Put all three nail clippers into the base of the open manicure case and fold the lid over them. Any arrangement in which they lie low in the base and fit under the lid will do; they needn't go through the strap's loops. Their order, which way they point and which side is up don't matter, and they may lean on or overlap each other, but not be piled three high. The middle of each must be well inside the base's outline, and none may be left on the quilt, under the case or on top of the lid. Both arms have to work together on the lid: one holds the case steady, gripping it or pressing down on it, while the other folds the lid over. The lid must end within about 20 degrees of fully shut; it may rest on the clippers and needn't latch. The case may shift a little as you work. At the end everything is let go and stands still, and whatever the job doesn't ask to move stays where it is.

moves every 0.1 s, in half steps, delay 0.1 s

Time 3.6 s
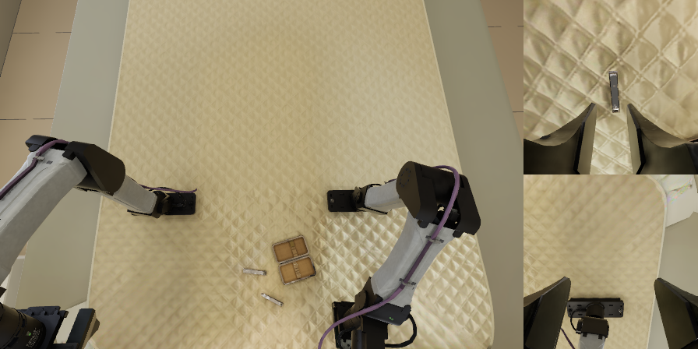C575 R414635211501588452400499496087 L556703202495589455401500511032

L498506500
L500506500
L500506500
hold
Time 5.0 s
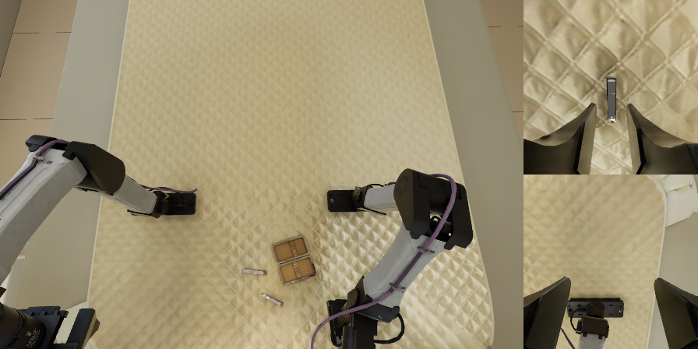C575 R414635211501588452400499496087 L555710202500590456400501503032

L500516490496498502495
L500512492496498502495
L502512498500500500469
L504512502502500500472
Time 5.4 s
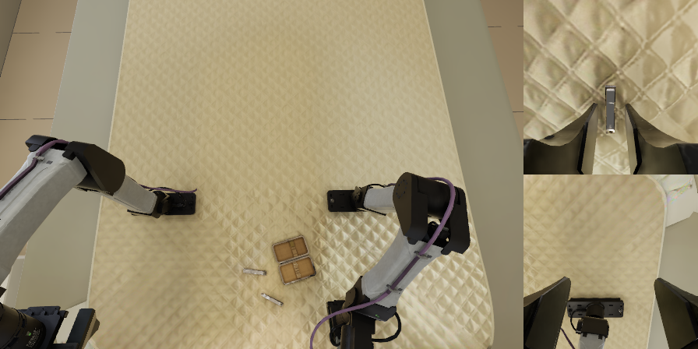C575 R414635211501588452400499496087 L554711201499588453400500502020

L506512506504500498486
L506512508504500498491
L506512508504500498491
L506512508504500498491
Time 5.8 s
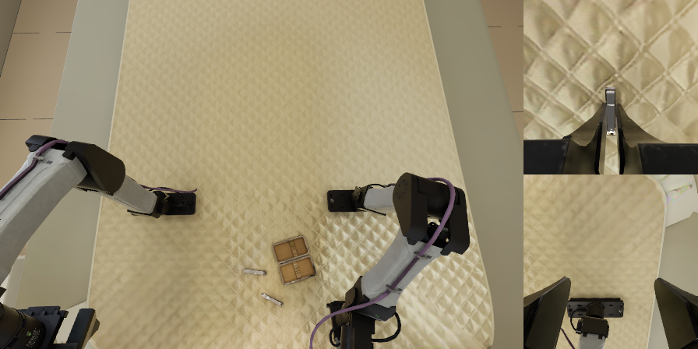C575 R414635211501588452400499496087 L554711200499588453400500502009

L504482512
L500452516504502498491
L487430530504518498491
L475408541502534498491
L459402545496548500491
L451406545494556504491
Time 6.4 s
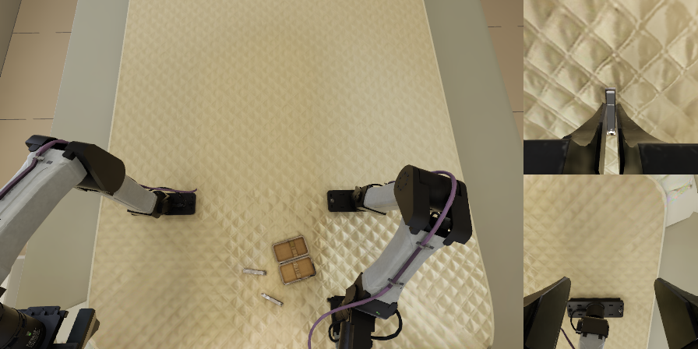C575 R414635211501588452400499496087 L553706206498589455401503511009

L446426552498560504491
L446440558500562504491
L446452562500562504491
L448458566502562506491
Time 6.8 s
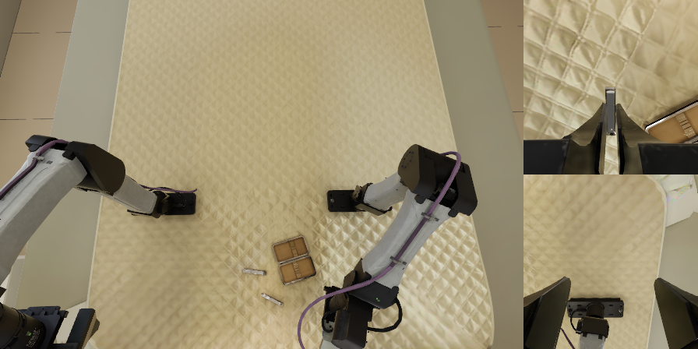C575 R414635211501588452400499496087 L545699212486589456407504537009

L450466569502562506491
L452470571502564506491
L450472571502564506491
L450474573502564506491
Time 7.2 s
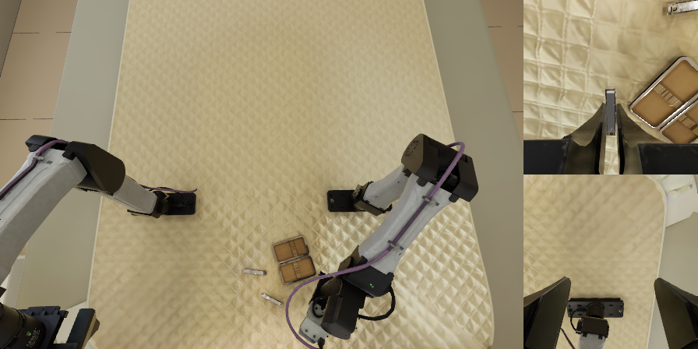C575 R414635211501588452400499496087 L539697221475589462421503561009

L448476572502564508491
L450480575502564508491
L448486576502562508491
L448490576502562508491
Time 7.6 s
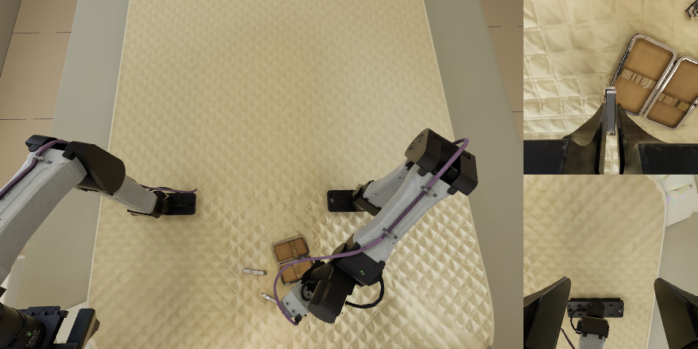C575 R414635211501588452400499496087 L532697229467589470438503578009

L460488559502546508491
L467492547500538510491
L471496539500532510491
L469500537500532512491
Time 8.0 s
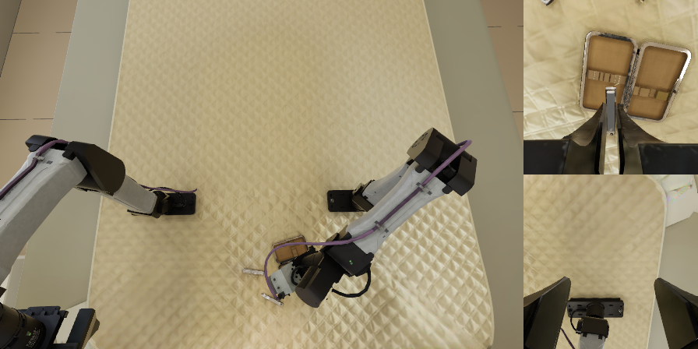C575 R414635211501588452400499496087 L528700237463591479455502589009

L463494529498530514491
L465488517498524516491
L470490513498518514491
L474494509498514514491
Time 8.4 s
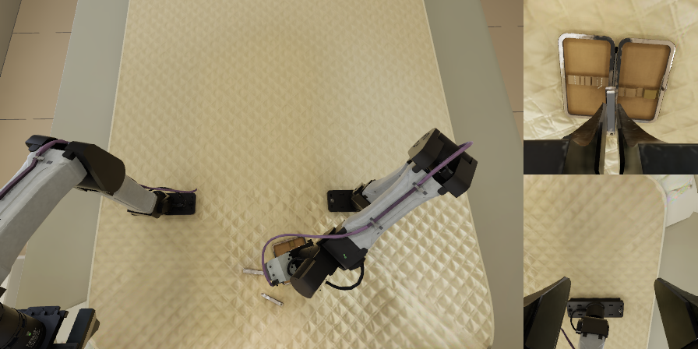C575 R414635211501588452400499496087 L526703241461590483465502593009

L476498509500512512491
L478500507500510512491
L478502505500510512491
L478500507500510512491
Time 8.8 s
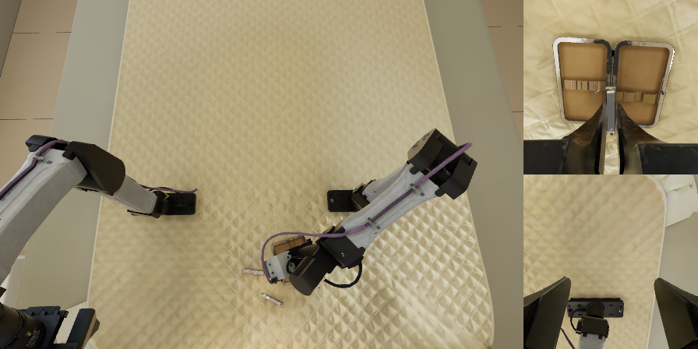C575 R414635211501588452400499496087 L526705241460590483466502594009

L478494507502510510491
L478488505502510512491
L478486505502508512491
L478484505500508512491
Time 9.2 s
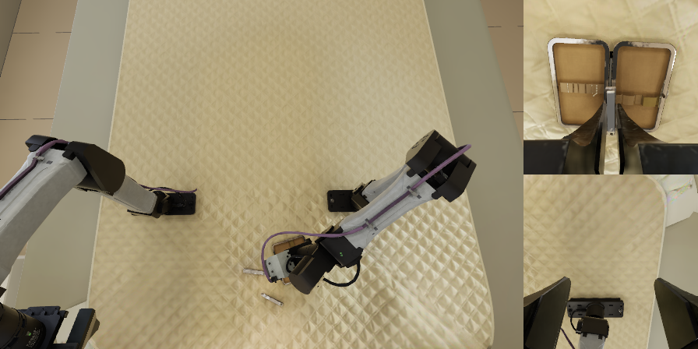C575 R414635211501588452400499496087 L526707242460590483466502594009

L480484505502508510491
L484486506500508508491
L488486504500506508491
L490486500498504506491
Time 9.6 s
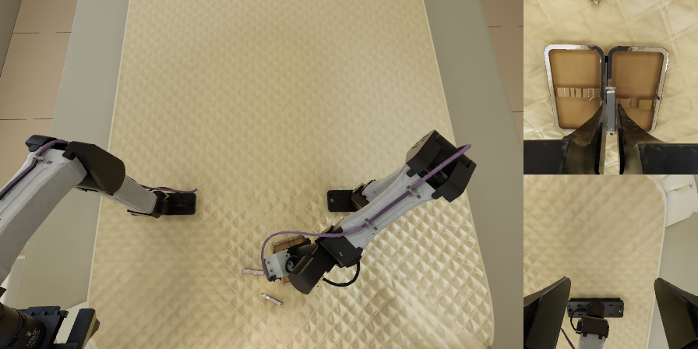C575 R414635211501588452400499496087 L524706243457589486469500595009

L492488498
L494488494
L496490494
L496492494
